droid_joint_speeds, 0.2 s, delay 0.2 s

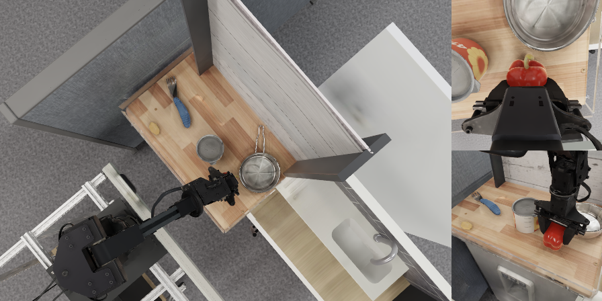R joints -11 11 35 1 44 -5, 261 -58 46, 0 0 -100, -11 -99 0, 40. Camera 287 -34 860, 4 4 -100, 78 -63 1

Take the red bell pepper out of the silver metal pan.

[0.00, 0.07, 0.02, 0.00, -0.08, 0.00, 1.00]
